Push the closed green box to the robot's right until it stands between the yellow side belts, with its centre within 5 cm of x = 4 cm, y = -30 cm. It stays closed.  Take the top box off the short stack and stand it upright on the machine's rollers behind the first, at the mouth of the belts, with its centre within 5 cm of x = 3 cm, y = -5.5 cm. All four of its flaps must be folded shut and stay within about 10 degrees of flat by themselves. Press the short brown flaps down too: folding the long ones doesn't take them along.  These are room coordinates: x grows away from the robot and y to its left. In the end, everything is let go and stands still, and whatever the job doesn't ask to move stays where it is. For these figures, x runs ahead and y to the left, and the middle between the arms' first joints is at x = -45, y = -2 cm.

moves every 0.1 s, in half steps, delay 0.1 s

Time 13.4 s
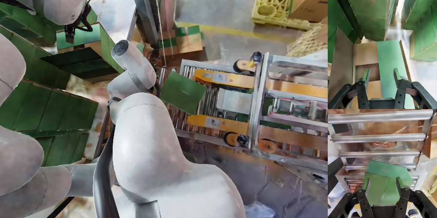C580 R469683308517598496521500598070e496558213 L378625350434575498493496600063e407552234

L522412445491498494500
L519430454491500494500
L523450439494498495500
L523470426494496495500
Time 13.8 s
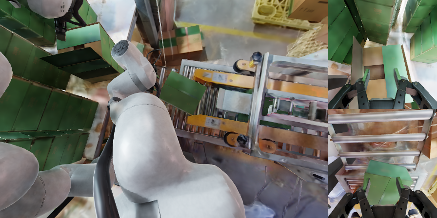C580 R469683308517598496521500598070e496558213 L379614345434575497491496600063e408550229

L525484418492494496500
L524488416492494496500
L522490425495494496500
L521492433496494495500
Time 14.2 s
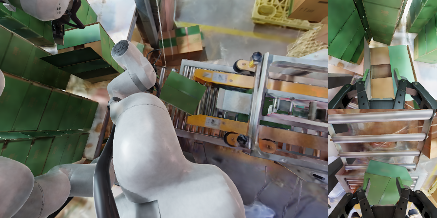C580 R469683308517598496521500598070e496558213 L381612337435576494489498599063e408548223

L521494440496494495500
L519494447498494497500
L518496450498496497500
L518496453498496497500
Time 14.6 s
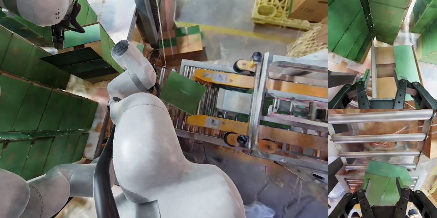C580 R469683308517598496521500598070e496558213 L382611332435576493487498599063e408546219

L518496453498496497500
L519494454498496497500
L518494460498496497500
L517494466496496498500
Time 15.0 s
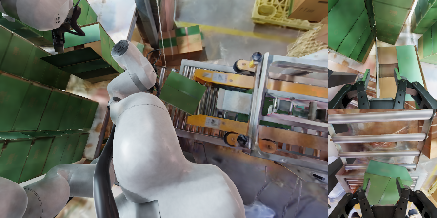C580 R469683308517598496521500598070e496558213 L382611329435576493486498599063e408546217

L516496471495496496500
L516496474495496496500
L515496477
L516496478
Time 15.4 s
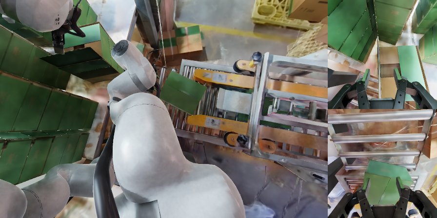C580 R469683308517598496521500598070e496558213 L383611328435576492485498599063e408545216

L513494483
L509494489
L504496495
hold
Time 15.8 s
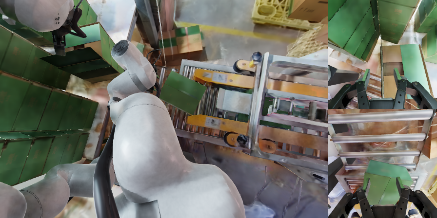C580 R469683308517598496521500598070e496558213 L384610325436576490484500599063e409545215

hold
hold
hold
R498528504 L490526500500502500484
R495558511 L481550501500502500484
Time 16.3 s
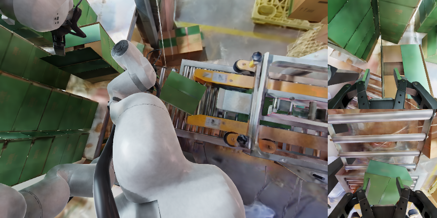C580 R469683308517598496521500598070e496559214 L385610325436576490484500599061e409545215

R494586516 L477562502502502499474
R493604525 L473564507504502499484
R492610530 L471560511504502499486
R495582531 L478542514506502501495
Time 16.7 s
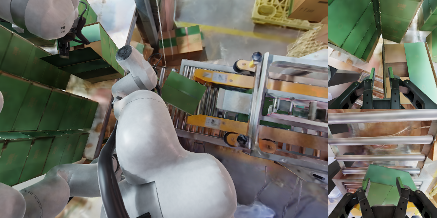C580 R468693308517598495520502598070e494562218 L383618323437577488484502599035e408545215

R514568527506502498500 L477540516506502501490
R534560523506502498500 L476544518506504501490
R554542510506504498500 L478536518506504501494
R569528497506504498500 L481524518507504503500
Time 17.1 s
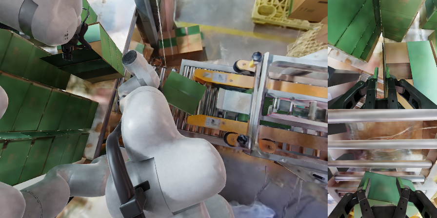C580 R469704309517598494520502598070e493567224 L381624323437577488484502599022e408545215

R575516481506502498500 L485512521505502504478
R577506467 L488506521505504504478
R587500452 L485484531505504504478
R594498442 L484464539505504504489
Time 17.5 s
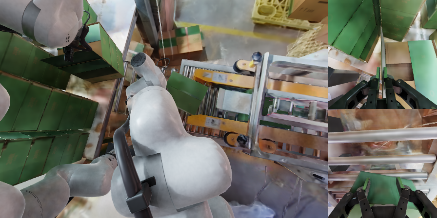C580 R476707309516599496522501597070e496567225 L380625323437577489484501599008e408545215

R598496437 L485444538
R605498430 L484422546
R609496429 L486406552
R610496433 L484400553
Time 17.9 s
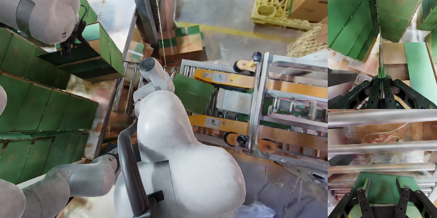C580 R485707304516599496522500597070e499564222 L380621326437577491484499599004e408546216

R614496440 L485400551
R615494447 L486402545
R594494457 L487420534
R598494464 L487426529
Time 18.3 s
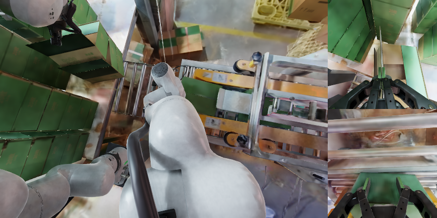C580 R499708298516599496522501597070e503560218 L379611332437578492484498599004e407546219

R597492470 L487426527495502504497
R581492476 L488432521
R588492476 L488422521
R594494477 L488414521
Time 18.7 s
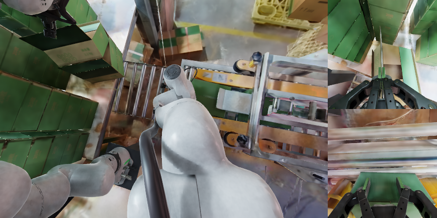C580 R511708295517598495522501597070e507559217 L378606336438578492484498599004e407547222

R570492481 L490424517
R566492482 L491408514
R558492485 L493390510496502505497
R554492486 L493380507
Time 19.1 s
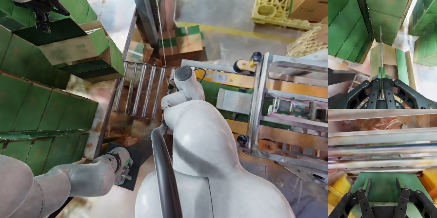C580 R521708293517598495522501597070e511558216 L378600337438578491484498599004e408548225

R554492486 L494374505
R530466491 L494394505
R505442494 L491416511501504504497
R493414490 L490436517501504504497
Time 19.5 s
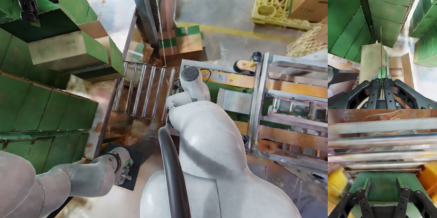C580 R526707292517598495522501598070e512557215 L378590336438578489483500599004e408549226

R488396479 L490448517501504504497
R487390472 L491452514501504504497
R492390461 L490450510499504506497
R497392455 L491452504499504506497
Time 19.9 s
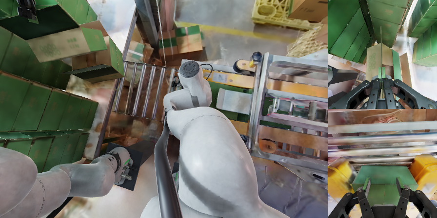C580 R525694293518598497521499598070e512552206 L378589337438578489484500599004e408549227

R499396451 L492458503
R497426458 L495472504
R503430453500500507500 L497486507
R510432446501500509500 L499498508
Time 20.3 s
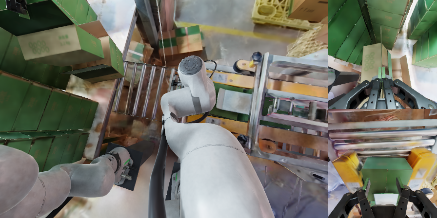C580 R526680290519598497521499598070e513547194 L377583337437577489485501599004e408549228

R520424439500502510500 L499504506
R520440449500502507500 L499506506
R525442442503502510500 L500506503
R532446435504502512500
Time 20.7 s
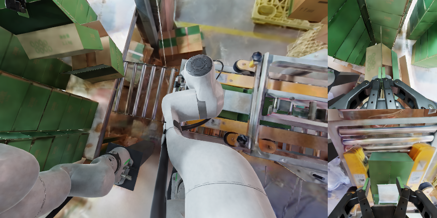C580 R529671285516599497521499598070e513545184 L377583338436576490485501599004e408550229

R541444426503502515500
R530456439502502513500
R530458436502500513506
R533460432503500515506
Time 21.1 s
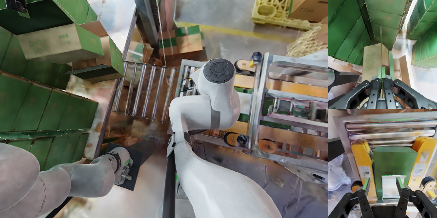C580 R535663277512599498521500598071e514543173 L377583338436576490485501599004e408550229

R539456425504500516505
R530466439505502514500
R529464437506502515500 L499500496
R529462435504500516500 L499500496
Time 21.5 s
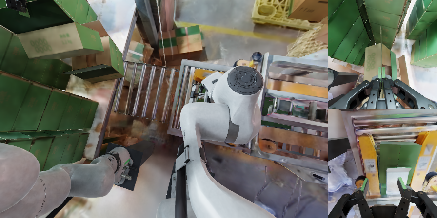C580 R542658270507600499521500598076e515544163 L377583339436577491485500599004e408550229

R537458429506500518500 L499500496
R528466443505502514500 L501500494
R527464441506502515505 L501500494
R527464439504500516505 L501500494
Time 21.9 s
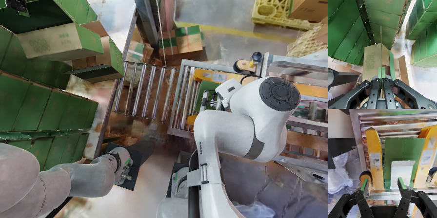C580 R548652262502600500521500598077e515545153 L377583339436577490485500599004e408550229

R535458433506500518500 L499500496
R526468447506500515500
R527466446506500515500
R528464443506500518500
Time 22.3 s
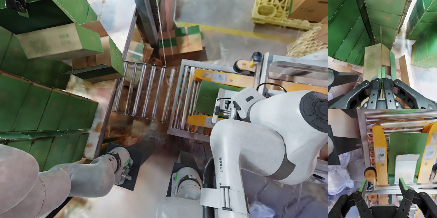C580 R554647253497600500521500598081e515547145 L377583338436576490485500599004e408549228

R536458437506500518500
R528466453506502515500
R531460453506502515505
R534458448506500515505
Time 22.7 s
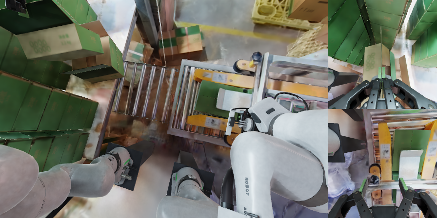C580 R560642245491600502521500598082e515549138 L377583338436576490485500599004e408549228

R542452442506500518500
R533462457505500514500
R533462457505500514500
R530466459505500514500
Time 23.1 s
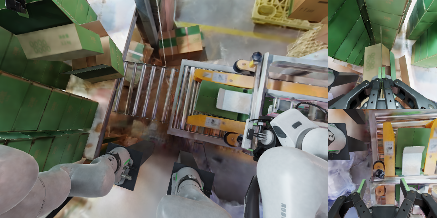C580 R566636238485599503521500598087e514551134 L377583338436576490485500599004e408549228

R532468459502500513500
R530470463504500512500
R525474470503500510500
R520478476504500509500
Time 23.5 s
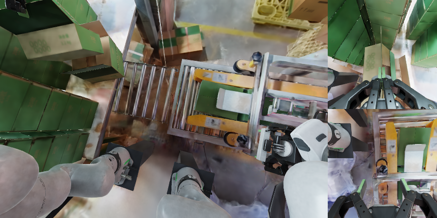C580 R570632232480598504521500598087e514552132 L377583338436576490485500599004e408549228

R518482480503500508500
R514484482503502508500
R513486483503502508500
R511486485503500508500
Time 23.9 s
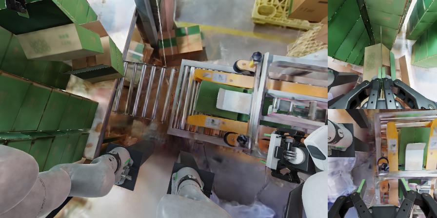C580 R573630229478598505521500598087e514553131 L377583338436576490485500599004e408549228

R511486485503500508500
R509486486502500506500
R507490490502500506500
R504494492
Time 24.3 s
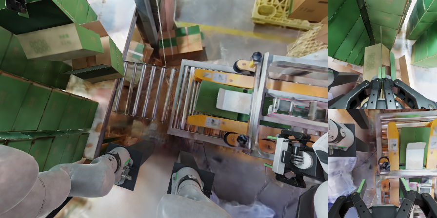C580 R575628227477597505521500598087e514553131 L377583338436576490485500599004e408549228

R502496496
R502496496
R502496496
R502496496
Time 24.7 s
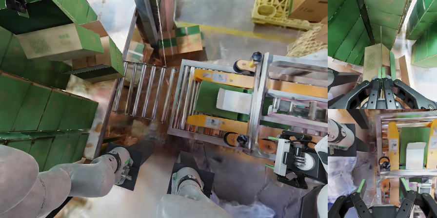C580 R575628227477597505521500598087e514553131 L377583338436576490485500599004e408549228

hold
hold
R498498504
R496500505
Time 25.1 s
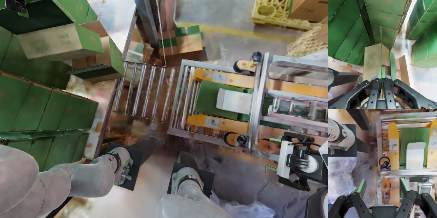C580 R575627226475597506521499598087e515553130 L377583338436576490485500599004e408549228

R498500504
hold
hold
hold
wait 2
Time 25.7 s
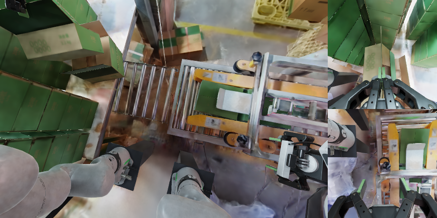C580 R575627226475597506521499598087e515553130 L377583338436576490485500599004e408549228

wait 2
L520480498502504499497
L540460494502506499497
L574434486500512500497
L602414478498518501497
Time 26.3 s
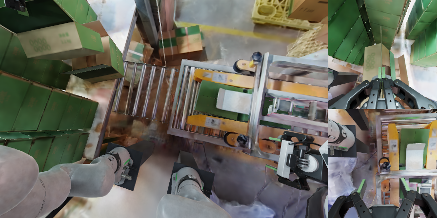C580 R575627226475597506521499598087e515553130 L379581338436577492486499599004e409549228

L613428473496518501497
L611446472494518502497
L598468476492516503497
L562484483494512505497
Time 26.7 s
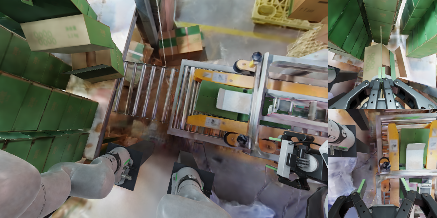C580 R575627226475597506521499598087e515553131 L396572336437578500495496600004e412549226

L560492484494510505497
L564494483494510505497
L580494482494510505497
L566492485495508506497
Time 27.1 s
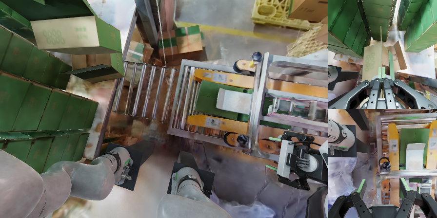C580 R575627226475597506521499598087e515553131 L407571335437578503502498600004e414549225

L570492484496508505497
L574492486496508505497
L584494486496508505497
L566494489497506507497
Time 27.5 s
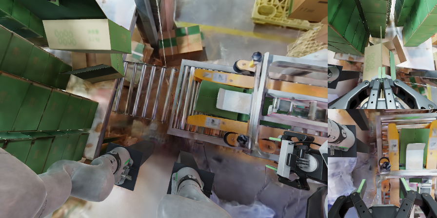C580 R575627226475597506521499598087e515553131 L418571333438578506508498600004e416549224

L570496491497506507497
L573496492497506507497
L585498491497508507497
L566496492499504506497
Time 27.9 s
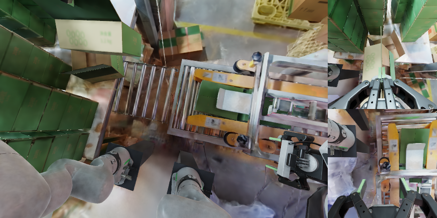C580 R575627226475597506521499598087e515553131 L429571331438578510514498599004e419549225

L569510493499504506497
L567520491499504506497
L575532491497504507497
L556524492497502507497
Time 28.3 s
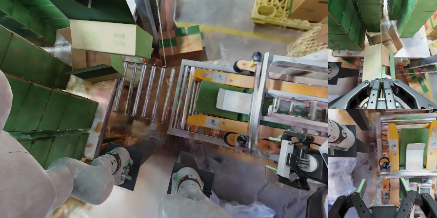C580 R575627226475597506521499598087e515553131 L441574330439578513518498598004e422550226

L551538493497502507497
L544552493497500507497
L546566492497500507497
L536554492
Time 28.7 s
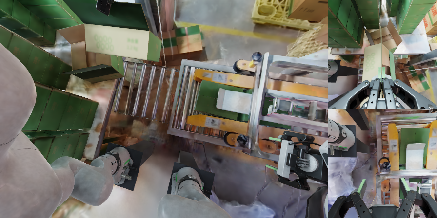C580 R575627226475597506521499598087e515553131 L449580329438578513519499598004e424552228

L537562490
L539568489
L545578487
L535562487
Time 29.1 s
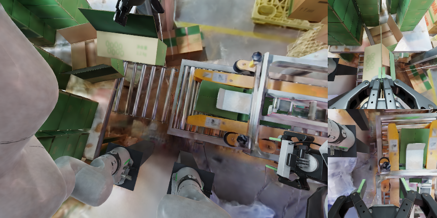C580 R575627226475597506521499598087e515553131 L455589329438577513520499598004e426553229

L537566486
L537570486
L540578484500502503497
L533562484
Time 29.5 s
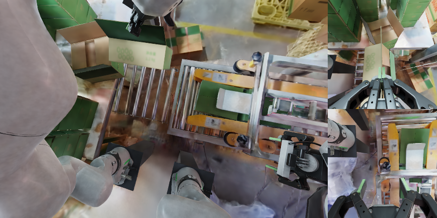C580 R575627226475597506521499598087e515553131 L461599329438577513520499598004e427554230

L534564483
L536568482
L540576481
L532560482
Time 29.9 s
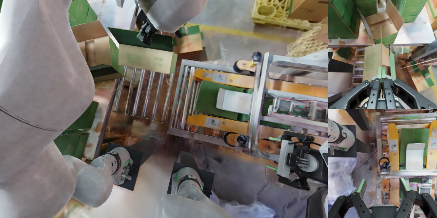C580 R575627226475597506521499598087e515553131 L467609328438577514521499598004e429555232

L533564481
L533568481
L538576480
L530558481
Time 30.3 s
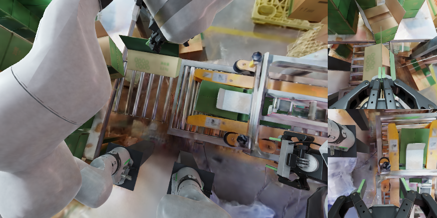C580 R575627226475597506521499598087e515553131 L472620328438577515521499598004e431557234

L532562479500500503497
L535566480
L539574479
L528556480
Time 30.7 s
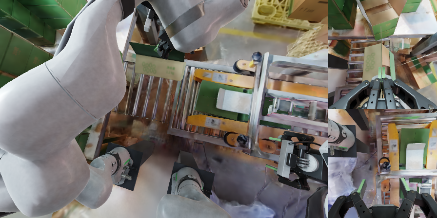C580 R575627226475597506521499598087e515553131 L478630327439578515522498598004e434560236

L526562474
L525564470
L523562466499500506497
L511560450499500506497
